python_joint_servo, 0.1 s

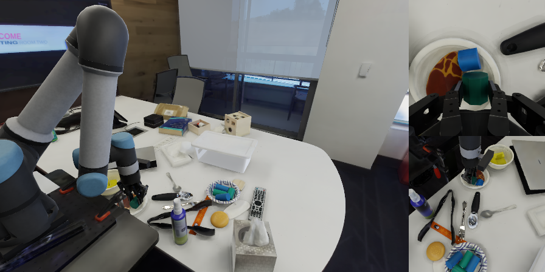R joints -213 -46 152 -197 -90 -47, 311 -45 42, 0 0 -100, 23 -97 0, 35. Camera -66 -618 658, 76 46 -46, 51 -86 -1
arm.servo_j([-3.724, -0.795, 2.655, -3.431, -1.573, -0.819])
arm.gripper.move(0.035)

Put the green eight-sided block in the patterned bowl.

arm.servo_j([-3.738, -0.992, 2.636, -3.216, -1.573, -0.697])
arm.gripper.move(0.000)
